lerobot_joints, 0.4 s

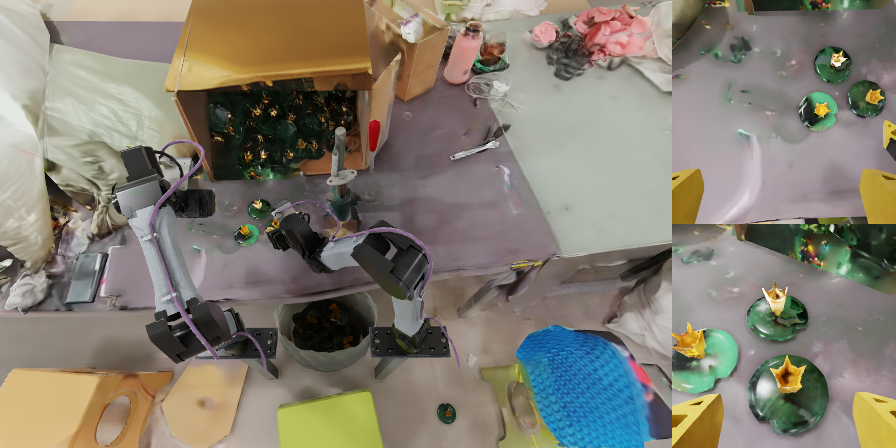R joints 53 106 48 28 15 8, 321 124 90, 71 51 -49, 59 -81 0, 62. L joints 24 72 84 -73 12 21, 269 312 285, 52 0 -85, 1 -100 0, 76. Camera -192 -19 1002, 49 -2 -87, -1 -100 1
{"right_j1.pos": 52.7, "right_j2.pos": 106.1, "right_j3.pos": 48.3, "right_j4.pos": 27.5, "right_j5.pos": 14.7, "right_j6.pos": 8.1, "right_grip.pos": 67, "left_j1.pos": 24.4, "left_j2.pos": 72.3, "left_j3.pos": 84.1, "left_j4.pos": -73.0, "left_j5.pos": 12.2, "left_j6.pos": 20.8, "left_grip.pos": 81}

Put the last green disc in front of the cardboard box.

{"right_j1.pos": 53.1, "right_j2.pos": 104.6, "right_j3.pos": 46.3, "right_j4.pos": 26.9, "right_j5.pos": 15.8, "right_j6.pos": 9.0, "right_grip.pos": 68, "left_j1.pos": 24.4, "left_j2.pos": 72.3, "left_j3.pos": 84.1, "left_j4.pos": -73.0, "left_j5.pos": 12.2, "left_j6.pos": 20.8, "left_grip.pos": 81}
